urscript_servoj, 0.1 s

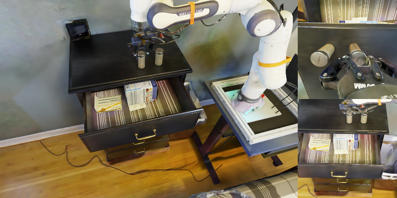R joints -21 20 1 -79 -1 101 69, 633 -227 67, 1 1 -100, 100 1 1, 45. Camera 785 508 658, -16 -59 -79, -97 24 2
servoj([-0.3626, 0.3520, 0.0235, -1.3826, -0.0123, 1.7576, 1.2078])
rq_move(126)

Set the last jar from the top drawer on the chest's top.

servoj([-0.3589, 0.3583, 0.0218, -1.3775, -0.0175, 1.7552, 1.2159])
rq_move(221)
